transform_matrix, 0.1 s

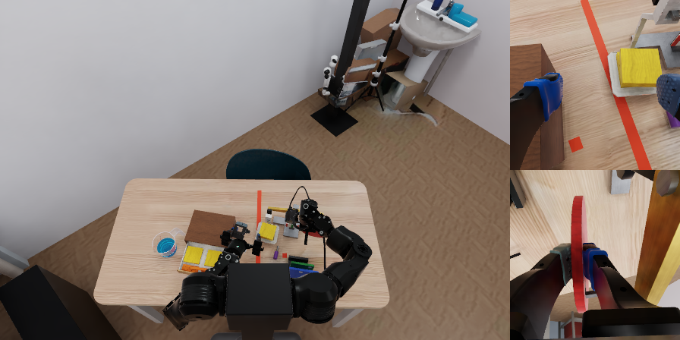R 321 -199 163, 10 -23 -97, 97 -19 14, 8. L 302 45 154, 79 -25 -56, -30 -95 1, 82. Camera -180 -2 1279, 57 1 -82, 1 -100 -1
right matrix: 0.220 0.970 0.100 0.321 0.955 -0.193 -0.226 -0.199 -0.200 0.145 -0.969 0.163; gripper: 0.008
left matrix: 0.536 -0.301 0.789 0.302 -0.162 -0.954 -0.253 0.045 0.828 0.008 -0.560 0.154; gripper: 0.082

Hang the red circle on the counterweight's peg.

right matrix: 0.219 0.972 0.091 0.321 0.955 -0.194 -0.225 -0.198 -0.201 0.136 -0.970 0.163; gripper: 0.022
left matrix: 0.536 -0.301 0.789 0.302 -0.162 -0.954 -0.253 0.045 0.829 0.008 -0.560 0.154
